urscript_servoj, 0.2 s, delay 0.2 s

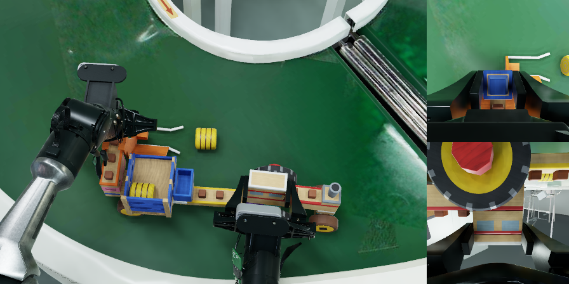R joints 61 111 -59 74 -58 -40, 375 2 122, 98 8 -20, -8 100 0, 63. L joints -7 101 -81 8 49 -16, 439 283 122, 48 6 -88, 11 -99 0, 31. Camera 10 22 1019, 42 9 -90, 20 -98 0
servoj([1.0698, 1.9402, -1.0212, 1.2941, -1.0062, -0.6984]) # right
rq_move(28) # right
servoj([-0.1138, 1.7616, -1.4110, 0.1451, 0.8622, -0.2847]) # left
rq_move(142) # left

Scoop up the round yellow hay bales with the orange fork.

servoj([1.0698, 1.9402, -1.0212, 1.2941, -1.0062, -0.6970]) # right
rq_move(176) # right
servoj([-0.0993, 1.7676, -1.4275, 0.1114, 0.8087, -0.2667]) # left
rq_move(152) # left
